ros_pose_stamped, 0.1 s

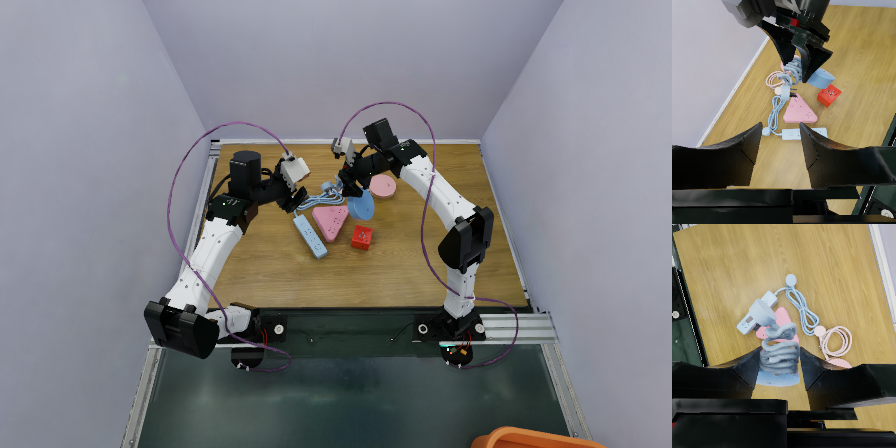R 384 14 218, 16 73 -67, 96 -26 -5, 58. L 326 140 286, 56 -73 -39, -83 -49 -26, 57. Camera -162 59 955, 49 -2 -87, -1 -100 1
right_pose: {position: {x: 0.3839, y: 0.0139, z: 0.2177}, orientation: {x: -0.732, y: -0.546, z: -0.310, w: 0.266}}
right_gripper: {position: 0.0581}
left_pose: {position: {x: 0.3265, y: 0.1398, z: 0.2863}, orientation: {x: 0.686, y: -0.473, z: 0.526, w: 0.171}}
left_gripper: {position: 0.0571}

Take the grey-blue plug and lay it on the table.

right_pose: {position: {x: 0.3802, y: 0.0177, z: 0.2473}, orientation: {x: -0.709, y: -0.549, z: -0.344, w: 0.277}}
right_gripper: {position: 0.0176}
left_pose: {position: {x: 0.3265, y: 0.1260, z: 0.2899}, orientation: {x: 0.658, y: -0.514, z: 0.519, w: 0.180}}
left_gripper: {position: 0.0561}
